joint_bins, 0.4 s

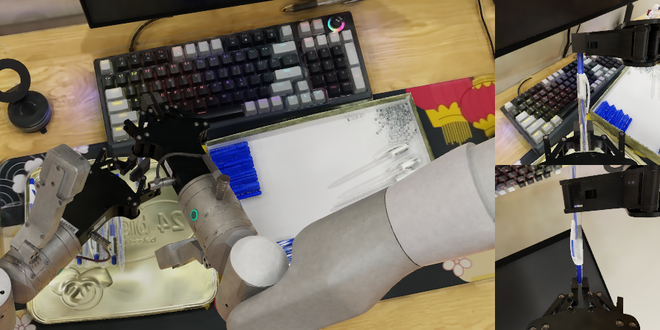R joints 102 12 -126 -113 -61 50 60, 491 78 227, 90 33 -27, -23 91 35, 5. L joints -62 67 99 -112 -71 -8 6, 456 111 132, 68 -65 -35, -67 -74 6, 8. Camera 108 18 1075, 33 -4 -94, -13 -99 0

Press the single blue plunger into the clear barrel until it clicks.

124 125 126 130 125 131 130 0 128 128 128 128 128 128 128 0
